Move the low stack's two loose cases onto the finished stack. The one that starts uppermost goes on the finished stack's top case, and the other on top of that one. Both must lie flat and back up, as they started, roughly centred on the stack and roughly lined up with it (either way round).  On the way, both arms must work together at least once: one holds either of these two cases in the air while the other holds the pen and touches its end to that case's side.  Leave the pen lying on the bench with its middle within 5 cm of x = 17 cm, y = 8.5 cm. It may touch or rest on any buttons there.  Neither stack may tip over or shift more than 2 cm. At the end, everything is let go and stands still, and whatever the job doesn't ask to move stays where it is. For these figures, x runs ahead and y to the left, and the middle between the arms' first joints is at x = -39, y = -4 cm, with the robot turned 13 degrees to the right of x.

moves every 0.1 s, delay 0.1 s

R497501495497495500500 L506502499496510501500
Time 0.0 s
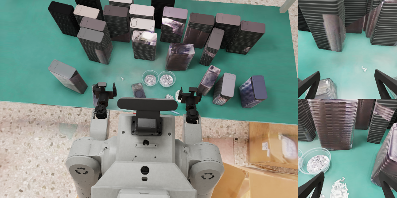C572 R563821366505538592600500495089e551806207 L437817372502535594600501497089e437807213

R495501495496495500500 L509501500495512501500
R495501492495493499500 L508500501494516502500
R496500494496496499500 L506499501496513502500
R491501490494492500492 L511500501493519502500
R490502486491488500492 L514503500490525503500
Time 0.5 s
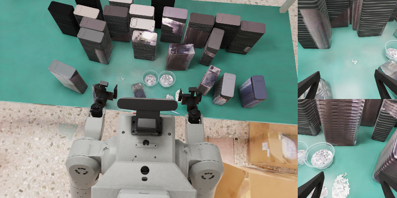C572 R562821364497544590600500503087e557805207 L442818371522544587597501475089e423806216

R489501483490485499490 L518503500488531505500e420489536
R493500484490486496495 L517503501489533508500e411483546
R490501483490485496492 L520505499487537509500e407476556
R490501484490485497495 L522505497487540511500e404469567
R490502483490485496492 L521505497486543514500e402461579
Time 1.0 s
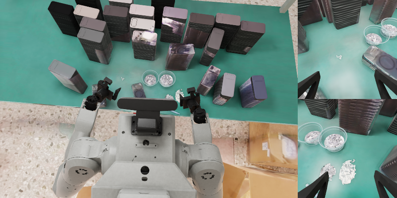C572 R558822357479559578596500526073e574802207 L450819369548556568582500442089e400802228

R490502484491486495494 L520505497486546516500e404454591
R488501483491485495492 L520506496487549519500e409449601
R489501483491485495495e552483517 L517506496488552522500e419446608
R491501485491485494492e553482521 L514507497489553524500e431445612
R491502484491484493494e553480525 L512507497490555526500e445447616
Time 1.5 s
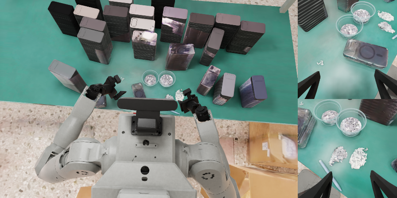C572 R553824348466572560587500549060e596796211 L461821367563567538551500414089e380795249

R491504484491484492492 L512508496492558528500e458449617
R491505484492484492495 L510508496494558529500e468453613
R495505488494489493500e564461539 L504508497495553528500e475456602
R496507485492486492494e566454549 L503508497497554530500e483459601
R498506488494489493495e552461540 L498508499498549528500e487463589
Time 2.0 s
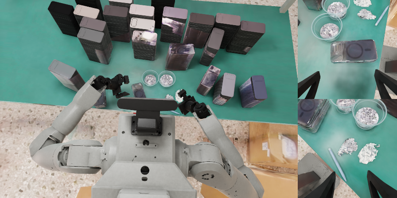C572 R549825344462580546577501564050e618786222 L469822366564576513518502402089e373789269

R498508487493486491500e553456550 L500508499499552530500e496466592
R499512487493484489495e551453559 L502508500502556531500e504468593
R499514487492482488495e547450567 L506507501505559532500e511469593
R503516491492481487491e542449574 L508507502509562533500e516470593
R505519493492480485494e536448580 L511507504512565533500e521470592
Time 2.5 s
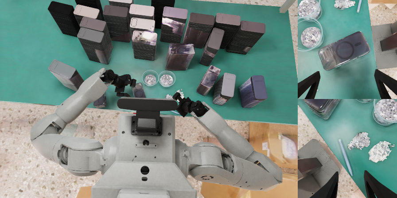C572 R545829339461587531565501576040e635773238 L474825363551586493480504402089e373784287

R506522493492479484492e532446588 L515506505514566532500e525470590
R508527493491476481495e527442597 L517505506517568532500e528470587
R512529494491475480494e524440600 L518505508520569530500e528469582
R516531495491475479500e521438603 L520504509523569528500e527469576
R519529496491477480500e519439595 L521503510525567526500e526470569
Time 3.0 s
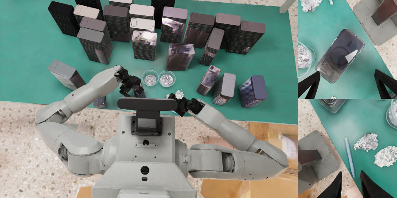C572 R541831338462590523554501584029e641767253 L480828361527595484435506424089e379779304

R522527496492480481500e518441586 L522502511525565523500e525471562
R525524497493482482500e517444577 L517499511520551518500e520476549
R527522497494484483500e515447568 L512495511514536512500e514481535
R529520498494486484500e514451560 L508493510509520507500e509488521
R529517499495489485500e513455551 L503493508503505502500
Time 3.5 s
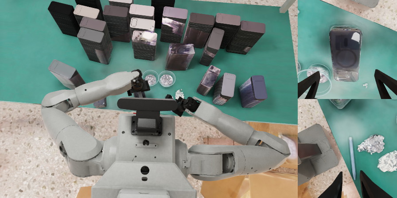C572 R539835337466592517545501589028e643762264 L487830362500600499402500479089e385773320

R529515500496491487500e511459543 L498496505
R527512501497492488500e510464536 L497501501
R524510501497494490500e508470529 L497501500
R521507502498496492500e506475522 L497501500
R517504503499497494500e505481516 L498501501
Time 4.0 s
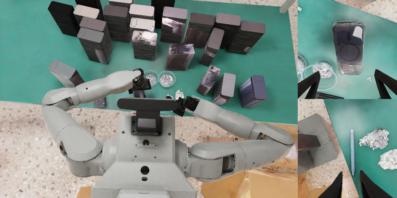C572 R542838336471595512540501592028e645756272 L487828364501600501402501478089e386772322

R512501504499498496500e503487510 L498501501
R506499504
R501498503
R500502496
R500503495
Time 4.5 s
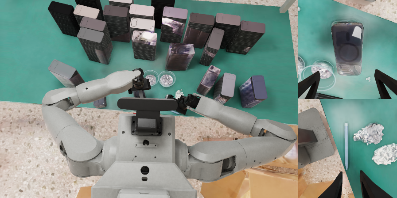C572 R546837339475596511538499593028e646752276 L486828364500600500402500478089e386772321

R500502495
R500501497
R500501498
hold
hold
hold
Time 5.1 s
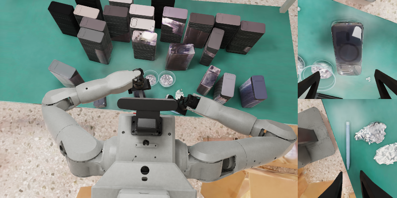C572 R546838338475596510538500593028e646752276 L486828364500600500402500478089e386772321

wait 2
R502511499500499500500 L500510500
R504522498500498500500 L499521500500498500500
R504536498500497500500 L499534500500497500500
R502543499500497500500 L500542498500497500500e503508495
R496536500 L503535497e504506498
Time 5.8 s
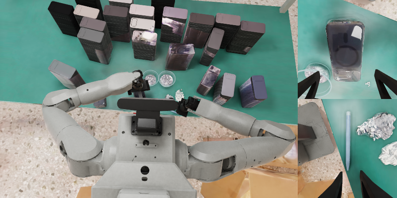C572 R549848337476597510535499594028e645754276 L485837364500600500403500475089e386773320

R492527501 L504524499
R492518503 L504514504
R492514504 L505512503
R496508503e497502507 L503507502
R498503502e499498506 L504503500
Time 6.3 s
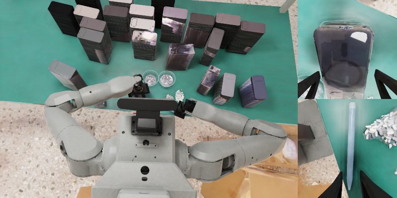C572 R547859336476597509534500594028e642760278 L484848364499600500404499474089e388776319

R498501500 L504501499
R498500502 L504500500
R498500502 L505500500
R498500501 L504500500
R498500501 L502500500
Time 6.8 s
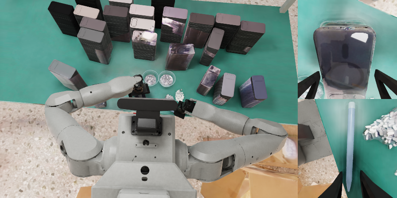C572 R547860337476597509534500594028e642759279 L485848364500600500404500474089e388776319

R498500501
hold
hold
R499500501501500500472 L500500500500500500474
R499500501501500500472 L500500500500500500474
R500500502501500500485 L500500500500500500485
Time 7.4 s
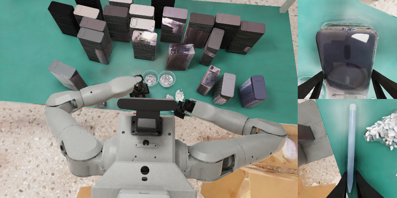C572 R546860337475597509534500594011e641759279 L486848364500600500403500474076e388776319

R501500500500500500492 L499500500500500500490
R502501500500500500492 L499500500500500500490
R502500500500500500492 L500500500500500500490
R501490500 L500493500
R501480500 L500485500
R496463500500498501492 L495472500
R495451502500498501492 L490463501
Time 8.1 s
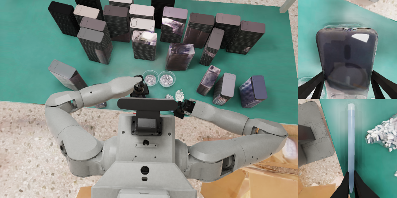C572 R545856336475596509533500594008e642759279 L486846362500600499403500475074e387775318

R479452512501495503492 L472462505501501500490
R464461517501492505492 L457468505501503500490
R449476519501490506492 L443478502500504501490
R441486519501490506492 L439484502500504501490e456466479
R440492519501490506492 L442486502501504501490e460467477
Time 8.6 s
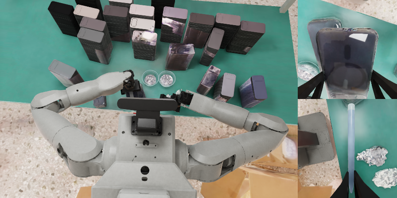C572 R531839343468594507523500597008e639757287 L470832363501600500402501481074e374765315

R442492519500490505492e466513546 L444485503501503501490
R442490518500490505492e465509546 L458487502501502500490
R440486521501490506492 L468490501500501500490
R439485517502491506492 L484494500
R442487509501492505492 L496497500
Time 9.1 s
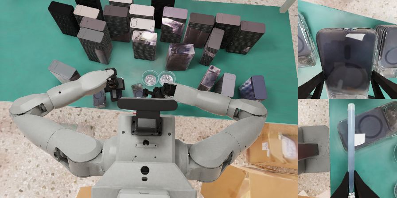C572 R504836352459591502507501600008e624764307 L449827364499600500401499486074e360754306

R454490502500495503492 L502498501
R464492499 L502498501
R482496497e487500512 L502498501
R495499498e496496507 L502498501
R503501499 L501498501
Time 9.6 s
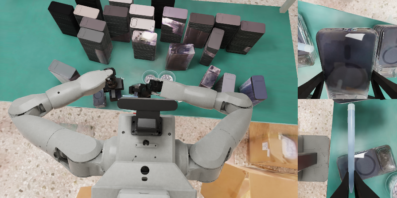C572 R486833353455589500500500600008e612768318 L448827364499600500401499486074e359753305

R503498503
R502498502
R502498501
hold
hold
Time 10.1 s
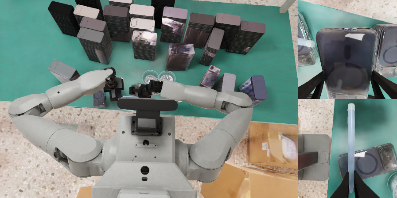C572 R487833353456590500500500600008e612767318 L449827364500600500401500486074e359753306

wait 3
R497498500
R495496500
R493495500
R493496500
R491497499e494494510
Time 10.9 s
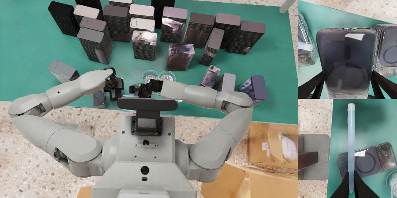C572 R486832354456590500501501600008e612767319 L449827364500600500401500486074e359753306

R490498499e493493511
R491497501
R490496502
R492498500
R493499499 L502501499
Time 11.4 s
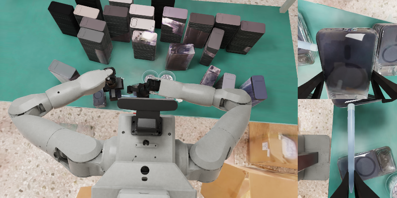C572 R484831354457590500501501600008e609765322 L448826364499600500401499486074e359753305

R500500500500500500492 L503501498
L503501499
L503500499
L503500499
R491503507 L494502498
R482505514 L485504497
R468508525500503498492 L471507495
R458508532501506496493 L461509494
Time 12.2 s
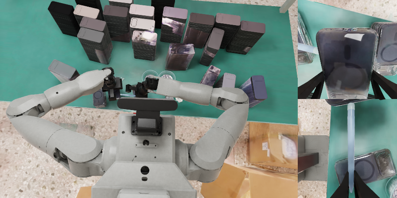C572 R479834359459591499503503600008e602766326 L445827364502600501401502487074e357751302

R453507535501508495492 L451511493500498503490
R453507533500507494492 L444512495500497505490
R456507537500508492492e437469543 L443515496500498504490
R454507544501509492492e431471537 L445519496500498504490
R454513541501509492492e429480527 L457524496500498505490
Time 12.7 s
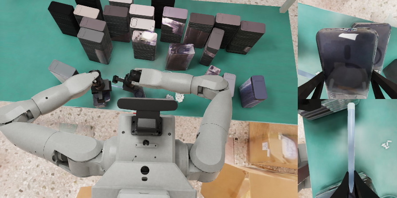C572 R460839375466594503518503598008e579762340 L426833363504600501401504485074e350746293

R454522539501510491492e425489518 L470528496499499504490
R467537526501507494492e440505505 L485523498
R479552513500503496492e455520493 L491516499e503510497
R490547500 L494511500e503509498
R499536491 L493512499
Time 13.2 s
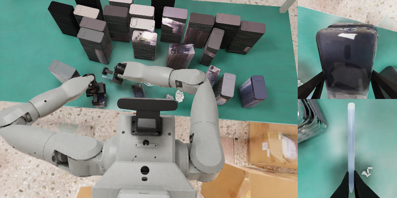C572 R447850388474596509526498597008e557760346 L421841362503600500401503484074e349746289

R504522496 L491509497499500503490
R502512501e498514491 L490503501500500503490
R500504504e500511493 L490502502501500503490
R502504500 L490502502501500503490
R505508493 L490502502501500503490
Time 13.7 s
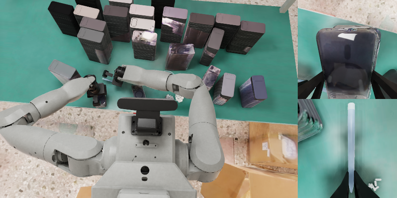C572 R447857388473596509526499597008e554766343 L421843361503600500401503485074e349747289

R504505495 L490502502501500503490
R503502498 L490502502500500503490
R503502498 L490501503500500503490
R502501499 L490501502501500503490
L491501503501499503490
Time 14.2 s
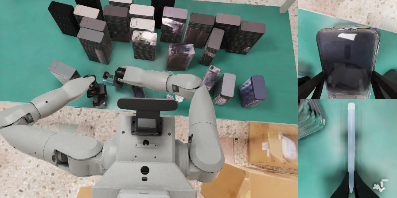C572 R447859386474596507526500597008e555767342 L421843361503600500401502485074e349747289

L493501501
L495501501
L495501501
L495501501
L495501501
L495501502
R500500500500500500514 L495501501500499502517
R500500500500500500514 L495501501500499502517
R500500500500500500512 L495500501500499502513
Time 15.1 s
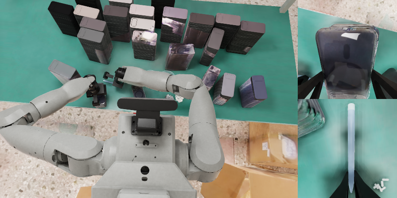C572 R448859386474596507526500597014e555767342 L419844362501600500401501485082e349747289

L502499499
L503499498
L502499499
L502499499
R500491500 L501493500
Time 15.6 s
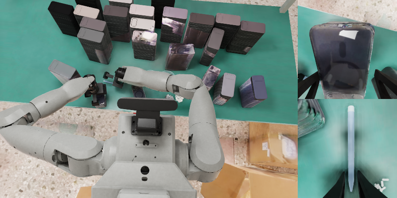C572 R448859386474596507526500597020e556766342 L418844362499600501401500484089e349747289

R500481500 L500487500
R506467500 L501478500
R511455503 L500471502
R527455505502501503500 L512469505
R541459508504501504500 L524472504
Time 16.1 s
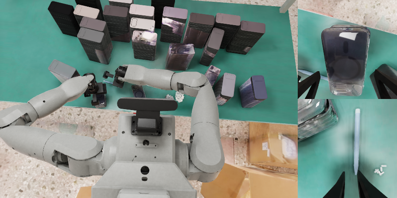C572 R450847382473596505525502597020e562762344 L420836361499600499401499484089e349746289

R554471505503502505500 L538485504
R562485497501502504500 L547495504501500498500
R564488495501502505505e569491482 L550501504
R563485497502502506505e569490478 L548501503500499499500
R565484497502502506505e569489474 L547502503e524529521
